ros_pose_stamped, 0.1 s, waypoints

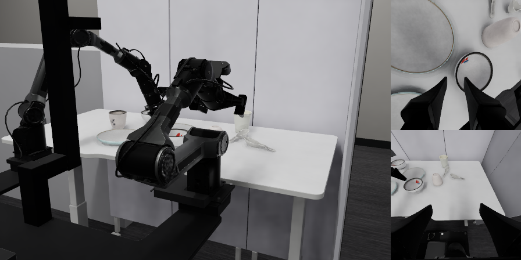R 109 -305 207, 84 0 -55, 1 -100 0, 100. L 356 26 76, 9 -36 -93, -48 -83 28, 34. Camera -818 -645 426, 88 40 -27, 42 -91 1
right_pose: {position: {x: 0.1088, y: -0.3049, z: 0.2073}, orientation: {x: -0.880, y: -0.003, z: -0.474, w: 0.001}}
right_gripper: {position: 0.0998}
left_pose: {position: {x: 0.3559, y: 0.0260, z: 0.0759}, orientation: {x: 0.954, y: -0.234, z: 0.089, w: 0.167}}
left_gripper: {position: 0.0336}

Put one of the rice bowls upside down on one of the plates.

left_pose: {position: {x: 0.3579, y: 0.0124, z: 0.0443}, orientation: {x: 0.954, y: -0.233, z: 0.088, w: 0.167}}
left_gripper: {position: 0.0319}
